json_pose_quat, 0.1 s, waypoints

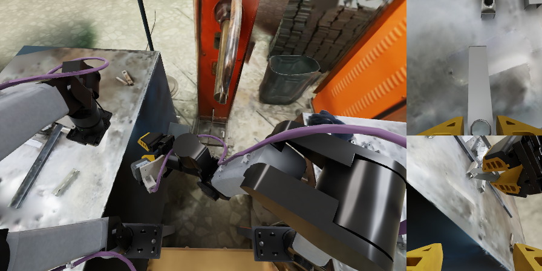R 227 184 92, 30 93 -21, 55 2 84, 48. L 272 336 91, 11 40 -91, 98 -22 2, 18. Camera 48 7 539, 45 2 -89, 2 -100 -1
{"right": {"position": [0.227, 0.184, 0.092], "rotation": [0.071, -0.323, -0.709, -0.623], "gripper": 0.048}, "left": {"position": [0.272, 0.336, 0.091], "rotation": [0.122, -0.762, -0.613, -0.172], "gripper": 0.018}}

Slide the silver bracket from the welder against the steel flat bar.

{"right": {"position": [0.230, 0.185, 0.090], "rotation": [0.062, -0.326, -0.708, -0.623]}, "left": {"position": [0.284, 0.405, 0.074], "rotation": [0.254, -0.703, -0.586, -0.314], "gripper": 0.012}}
